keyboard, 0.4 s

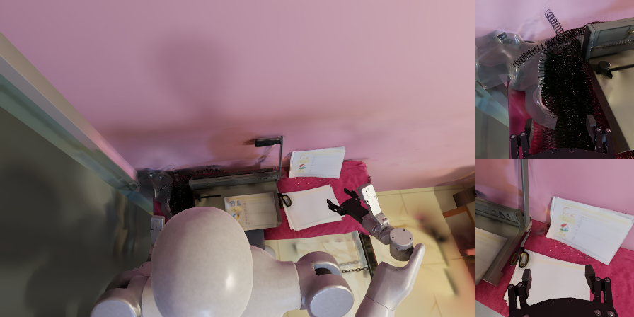R 342 993 277, -42 56 71, 86 0 51, 71. L -294 1131 221, 4 58 82, 100 2 -5, 71. Camera 1237, -2 92 40, 100 2 0

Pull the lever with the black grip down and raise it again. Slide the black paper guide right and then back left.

L> d23 f5 w31 k1 q2 l3
